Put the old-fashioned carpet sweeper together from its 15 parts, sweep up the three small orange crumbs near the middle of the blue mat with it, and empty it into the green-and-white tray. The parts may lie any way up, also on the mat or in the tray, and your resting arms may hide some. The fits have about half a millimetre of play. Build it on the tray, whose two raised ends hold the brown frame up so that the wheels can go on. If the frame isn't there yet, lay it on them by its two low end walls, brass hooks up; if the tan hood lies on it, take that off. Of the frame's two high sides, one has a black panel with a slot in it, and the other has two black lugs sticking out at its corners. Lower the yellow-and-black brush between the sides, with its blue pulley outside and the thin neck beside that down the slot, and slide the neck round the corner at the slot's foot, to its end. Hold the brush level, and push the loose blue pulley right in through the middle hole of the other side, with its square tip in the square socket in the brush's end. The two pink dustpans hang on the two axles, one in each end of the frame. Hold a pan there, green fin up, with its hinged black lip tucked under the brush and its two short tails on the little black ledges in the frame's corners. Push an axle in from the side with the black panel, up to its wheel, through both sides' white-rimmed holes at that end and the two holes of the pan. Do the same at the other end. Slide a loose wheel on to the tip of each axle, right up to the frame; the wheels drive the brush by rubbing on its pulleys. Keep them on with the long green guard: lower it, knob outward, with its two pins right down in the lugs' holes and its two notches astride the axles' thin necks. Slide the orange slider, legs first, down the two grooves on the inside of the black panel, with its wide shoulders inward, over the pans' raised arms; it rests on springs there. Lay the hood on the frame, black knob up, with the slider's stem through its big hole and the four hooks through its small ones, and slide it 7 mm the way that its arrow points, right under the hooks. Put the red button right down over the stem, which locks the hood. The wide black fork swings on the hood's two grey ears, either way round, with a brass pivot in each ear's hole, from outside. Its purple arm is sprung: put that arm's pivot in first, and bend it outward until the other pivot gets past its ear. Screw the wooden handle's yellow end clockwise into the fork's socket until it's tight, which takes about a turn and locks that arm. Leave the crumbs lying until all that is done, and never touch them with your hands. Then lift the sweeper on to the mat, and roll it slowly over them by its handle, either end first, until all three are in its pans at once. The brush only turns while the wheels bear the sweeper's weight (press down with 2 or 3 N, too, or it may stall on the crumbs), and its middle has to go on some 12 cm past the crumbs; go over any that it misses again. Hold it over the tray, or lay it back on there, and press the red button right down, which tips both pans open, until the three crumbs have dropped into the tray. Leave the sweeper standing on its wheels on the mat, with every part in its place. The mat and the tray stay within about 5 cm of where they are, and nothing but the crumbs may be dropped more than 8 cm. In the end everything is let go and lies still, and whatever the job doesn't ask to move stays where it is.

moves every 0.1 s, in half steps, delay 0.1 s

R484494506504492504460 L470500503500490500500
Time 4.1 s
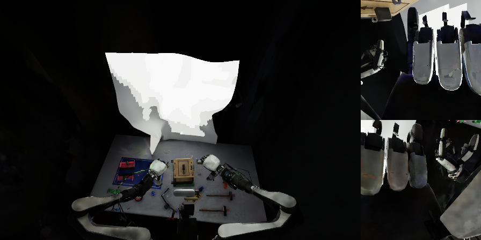C551 R542759354432571480553529421096 L475765347565575492532483593094

R469488517508484509460 L439500504501482501500
R459482524509480513460 L413502506501476504500
R473488521507488507470 L433502504500484506500
R468488521508484509481 L464502503500494506500
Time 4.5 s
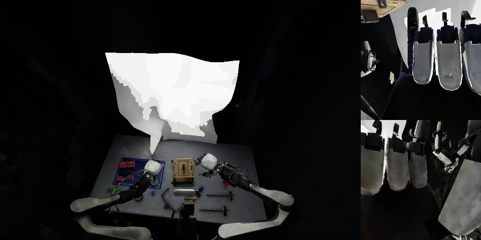C551 R536757355431568476560535428053 L466764347567574499521483596094

R452484519509474510492 L487500501
R442482520511468512500 L494502500
R440484517511466512500 L496502498
R444490513508466509500 L497504500
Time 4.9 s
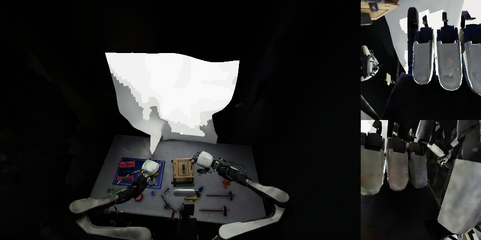C551 R527754357433566466570542442040 L463764348566575500520482596094

R446492512507464505500
R450496510506464500500
R453498510506466497500
R457504509505466493500
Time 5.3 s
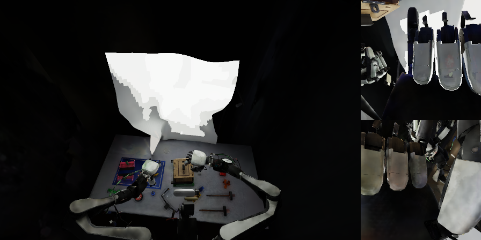C551 R517754356445567451583544466040 L463764348566575500520483597094

R460506507503466492500
R466508510502470487500
R471510513502470482500
R478508517501474477500
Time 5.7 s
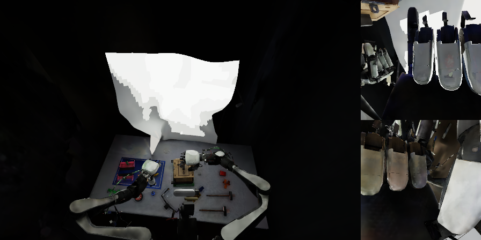C551 R512757356462572442592536484040 L463764348566575500520483597094

R479508519500476476500
R485504522500482476500
R489502524500486476500
R492498521501490483500
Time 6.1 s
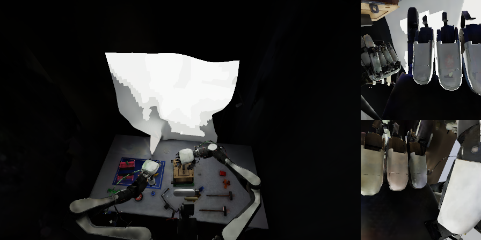C551 R510759358485576437598518499040 L463764348566575500520483597094

R493498520501494483500
R499498517499496482500
R499496520501496480500
R498494515501496486500
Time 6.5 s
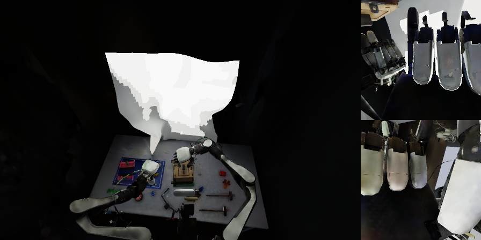C551 R510760361499577437600504503040 L463764348566575500520483597094

R495496510500498494500
R497498503
hold
hold
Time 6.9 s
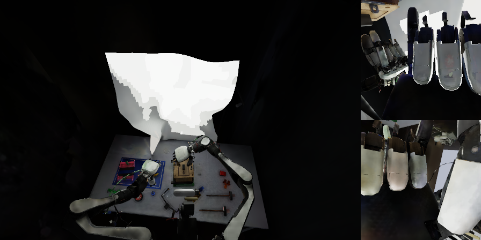C551 R510759363503578437600500505040 L463764348566575500520483597094

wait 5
R500516503500500500493
R500530503499500501493
R501538501497500500495
R503536500
R501528499
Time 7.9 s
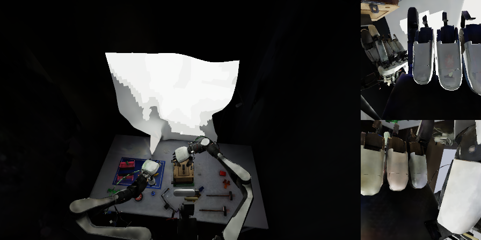C551 R510764363503577437600500505035 L463764348566575500520483597094

R499520499
R500518500500502500495
R501518501500502500495
R503520500
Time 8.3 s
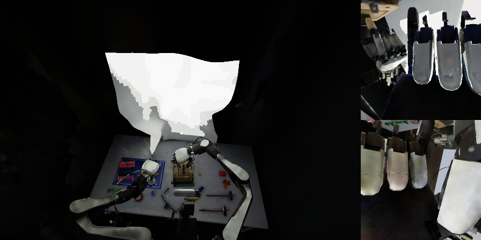C551 R509768363503577436600500504031 L463764348566575500520483597094

R501518499
R501512499500500500472
R500506500500500500472
R500502500500500500483
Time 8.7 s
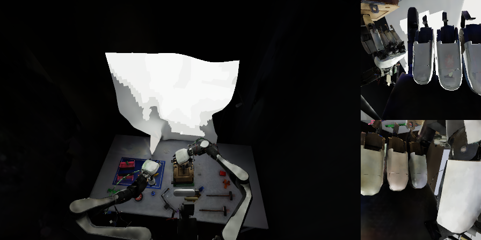C551 R510770363503577436600500504017 L463764348566575500520483597094

R500502500500500500489
R500502500500500500489
R500502500500500500489
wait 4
R506464503500502500490
R510426508500504500490
R517424533503516506490
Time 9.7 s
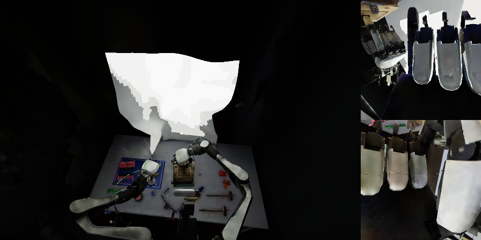C551 R510767363504577436600498504015 L463764348566575500520483597094

R527444557505528509490
R529476547504524504490
R539490551504528504490
R540494559503532506490
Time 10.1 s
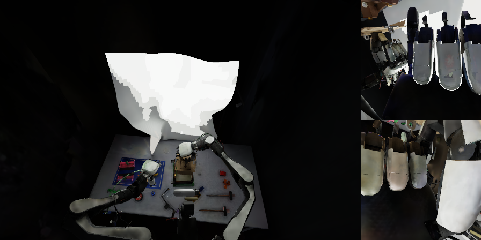C551 R514759371492578438599502490015 L463764348566575500520483597094

R529496544501524504490
R537500547503524503490
R541500554503530506490
R531498543501524504490
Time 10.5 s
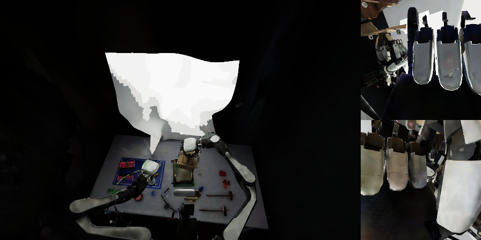C551 R519758379479578441596506474015 L463764348566575500520483597094

R537502547501526501490
R540504553503530503490
R532504541501524501490
R536506543501524501490
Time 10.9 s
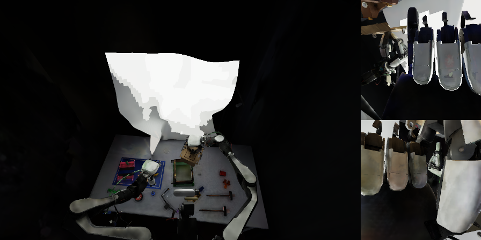C551 R525759389467578447590509457015 L463764348566575500520483597094

R543508550501530504490
R536508540501524501490
R542514543501526499490
R542514549501530501490
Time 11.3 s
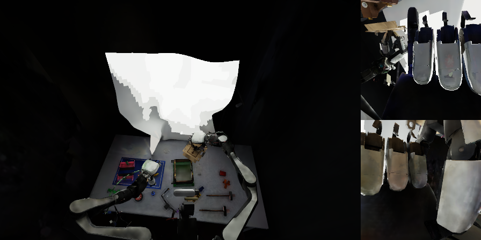C551 R532761396458578454582510443015 L463764348566575500520483597094

R531510537500522500490
R539518534499524499490
R542522540500530500490
R530518530500522500490
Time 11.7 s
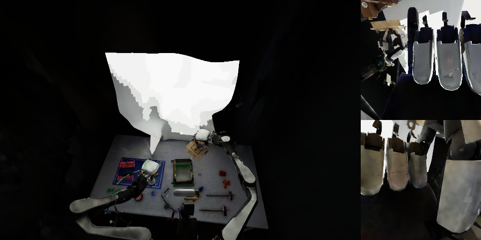C551 R540764405449578463569511428015 L463764348566575500520483597094

R538526527499524499490
R542534532497530500490
R536526524497522497490
R528540513496522496490
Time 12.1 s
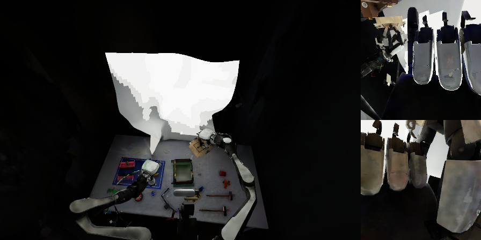C551 R548771410446579470557508418015 L463764348566575500520483597094

R514546509494524500490
R511548503494520497490
R499542493494512497490
R488530490494508500490
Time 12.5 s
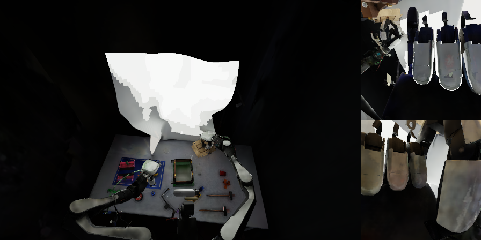C551 R550779411443578476544505411015 L463764348566575500520483597094

R484528488493504501490
R485524489494504500490
R488518492
R488512492497504503490
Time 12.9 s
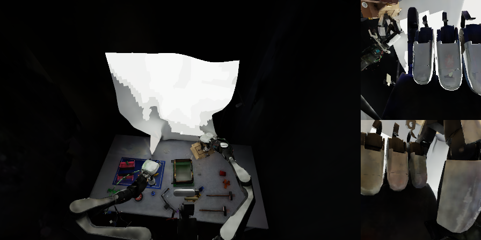C551 R548783409443578475542502409015 L463764348566575500520483597094

R490512492
R492512494497502500490
R493512495
R492508497499502501490
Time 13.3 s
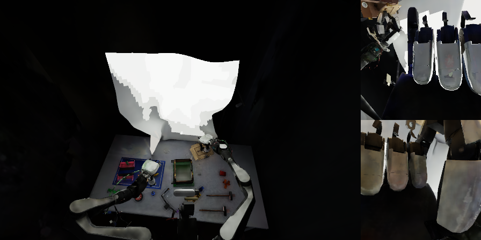C551 R547786408442578475540501408015 L463764348566575500520483597094

R492504497
R496500498
hold
hold
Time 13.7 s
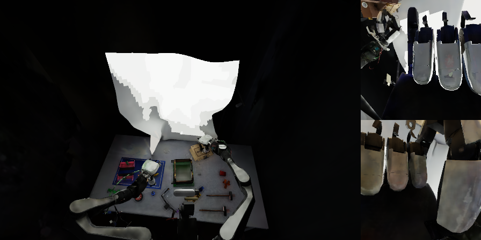C551 R547787408441577475540500408015 L463764348566575500520483597094

R497496500
R497496500
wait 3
R499510501
R497518503
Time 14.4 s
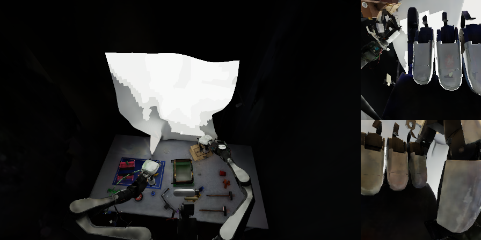C551 R546787408441577475540501408015 L463764348566575500520483597094

R499522501
R499520499
R500516500
R501514501
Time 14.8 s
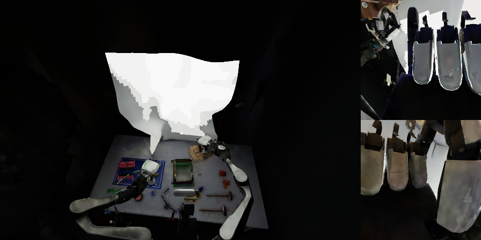C551 R545790408441577475540501408015 L463764348566575500520483597094

R501516501
R501514501
R503508500500500500519
R503504500500500500519
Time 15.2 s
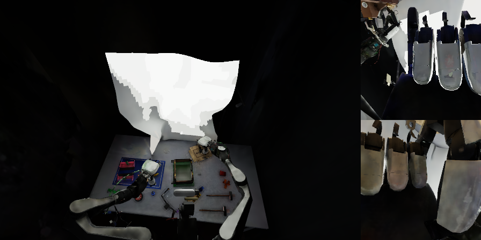C551 R545793408441577475540500408015 L463764348566575500520483597094

R503502500500500500515
R503500500499500499509
R503502500499500499506
R501500501500500500505
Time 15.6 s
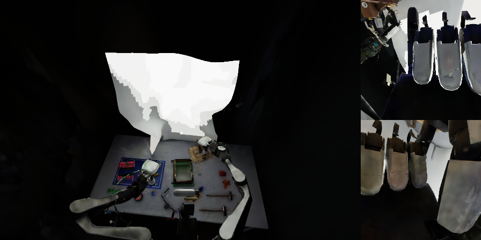C551 R545793408441576474540500408022 L463764348566575500520483597094

R501500501500500500505
R500500500500500500505
R500500500500500500505
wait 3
R500470500 L475492512500494500500
R501440501 L449484524500488500500
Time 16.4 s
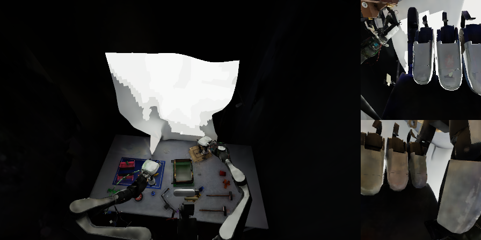C551 R546793408441577474540500408024 L463765348566575500520483597094

R498422504 L435480532501484501500
R503418506 L429476538504482502500
R501420501501504501500 L432476535503484500500
R496418501 L433478534501484501500
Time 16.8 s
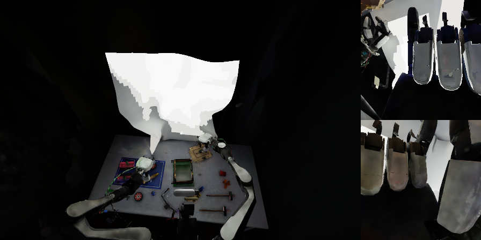C551 R545780408441577474540499408024 L453762353566575505511484598094

R478430496499502514500 L429478535501484501500
R461446490493502522500 L430476536503482500500
R460462485490502522500 L433478534501484501500
R457474485490500522500 L433478534503484500500
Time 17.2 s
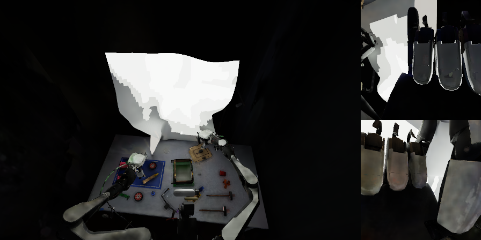C551 R541768407434570473537500407024 L440759359564576512501484599094

R448480482489500524500 L432478535501484499500
R453488484489502521500 L433480534501486501500
R451484485489502524500 L435478535500484500500
R450480483487502525500 L435478535501484499500
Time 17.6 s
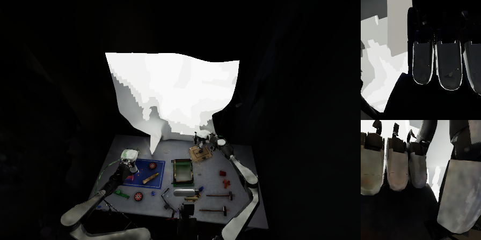C551 R531763404422554470535499406024 L426755365561577518491484598094

R460482485489502521500 L447478534503486494500
R455476484487502525500 L469486520501492499500
R446470482484502530500 L494494508
R444466480483502532500 L510500502
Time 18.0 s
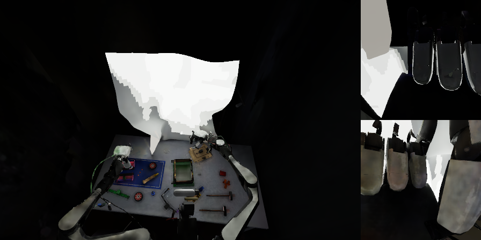C551 R523758401412535468533496406024 L418752369560577524484483597094

R443466479482502530500 L507500502
R447464480480502532500
R450460481481502533500
R454458482481502533500
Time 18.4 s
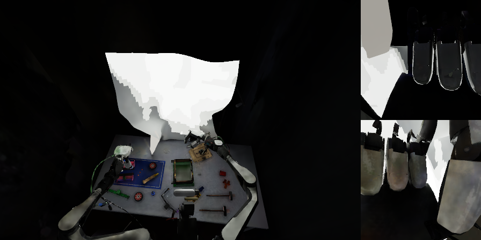C551 R513751398407513467532492406024 L419752369561576523484483597094

R455460484480500532500
R458460484480500529500
R460458485482502530500
R464454487480502532500
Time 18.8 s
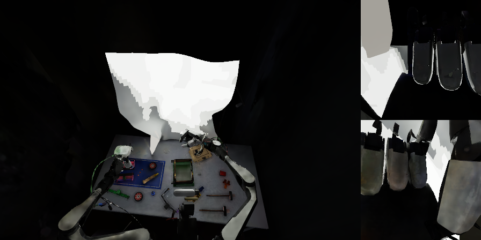C551 R504741395406483469533486407024 L419752369561576523484483597094

R468456489479500530500
R469456490479500530500
R471454492480500532500
R475456490479500530500
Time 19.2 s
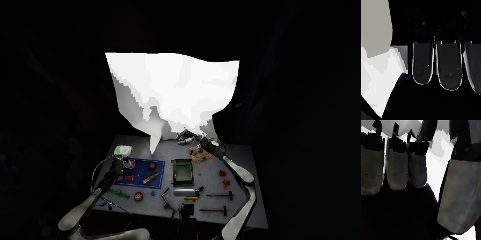C551 R499733394411462474535480409024 L419752369561576523484483597094

R476456492479500530500
R480458493479500530500
R482458495477500529500
R483460496477500529500
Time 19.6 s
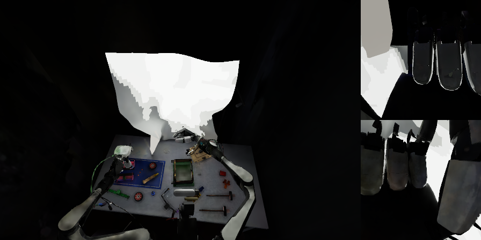C551 R496723394422440483539475412024 L419752369561576523484483597094

R487458498479500530500
R489460499477500529500
R490464501477498529500
R494464503477498529500
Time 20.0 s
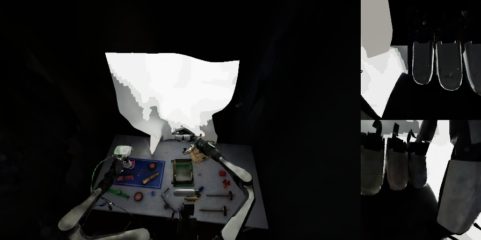C551 R494714394439421496545469416024 L419752369561576523484483597094

R496464504477500529500
R498468507477500529500
R498470507476498530500
R498474507476498530500
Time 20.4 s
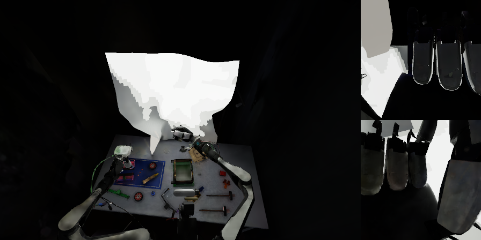C551 R494707397457410510552466422024 L419752369561576523484483597094

R501476507477498529500
R502480509476498527500
R504482510476498527500
R505486512476498527500
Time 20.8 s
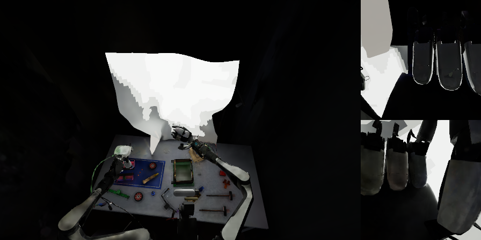C551 R495702399474407524559465427024 L419752369561576523484483597094

R505488512476498527500
R500496506485500516500
R498498504487498515500
R503498506484498518500
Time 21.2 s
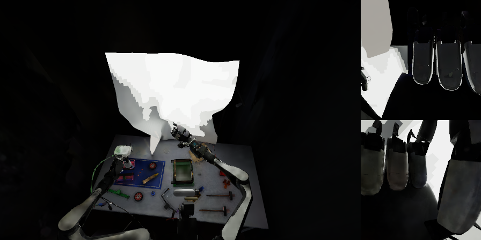C551 R497700401489408537564465432024 L419752369561576523484483597094

R504498507484498518500
R504500507485498516500
R504500510484500518500
R504500510482500516500
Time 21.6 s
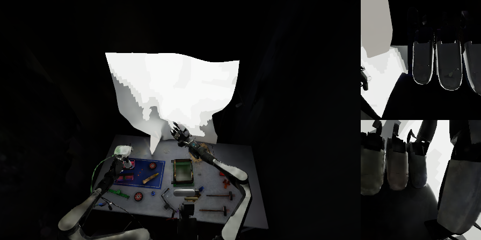C551 R499699404502413549569466437024 L419752369561576523484483597094

R500502503490498509500
R496502498
hold
hold
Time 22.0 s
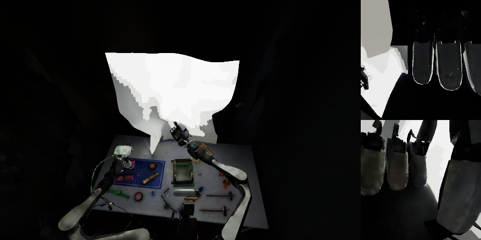C551 R499699405505415553571466439024 L419752369561576523484483597094

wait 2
R504502507488500511500
R511504515478500523500
R508508515473498527500
R502512511475498526500
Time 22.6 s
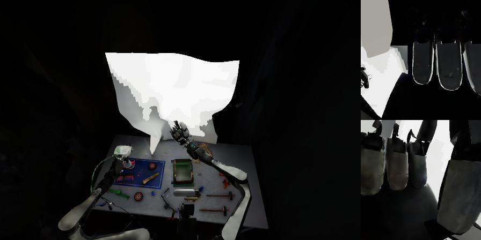C551 R501700407515424563575468442024 L419752369561576523484483597094

R501518513475498526500
R502520511475498526500
R501524510473498524500
R501526510473498524500
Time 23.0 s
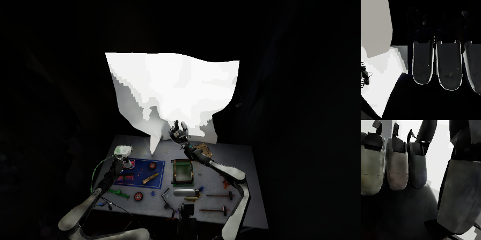C551 R502703410527438574580472448024 L419752369561576523484483597094

R498530510472498526500
R497532508472498526500
R493534504473498524500
R493536504473498524500
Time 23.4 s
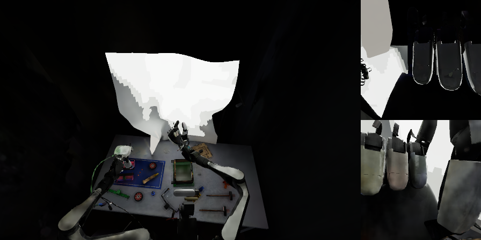C551 R503709413537463585586478453024 L419752369561576523484483597094

R491540502472498526500
R490542501472498523500
R486546496472498523500
R486548494471498524500
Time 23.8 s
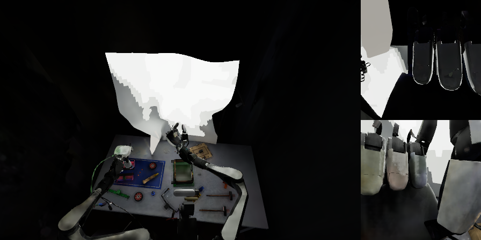C551 R503717414541487590589485457024 L419752369561576523484483597094

R483550491469498523500
R481550488471496521500
R478552485471496521500
R477554483471498521500
